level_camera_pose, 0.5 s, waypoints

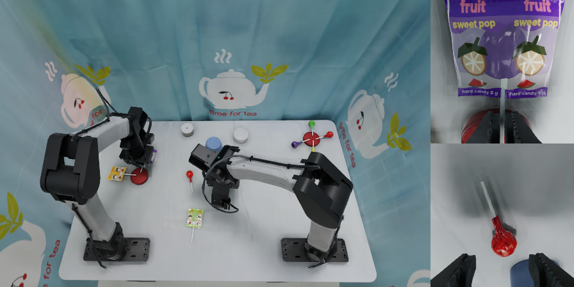R 24 815 328, 5 96 26, -99 1 12, 38. L -278 846 398, -2 100 -9, 98 0 -19, 3. Camera 874, -1 87 50, 100 1 0
R506704332505596526401501512038 L430711349498600491598500481003

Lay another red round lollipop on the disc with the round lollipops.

R506714332505597526401502513038 L430712349498600491598500481000
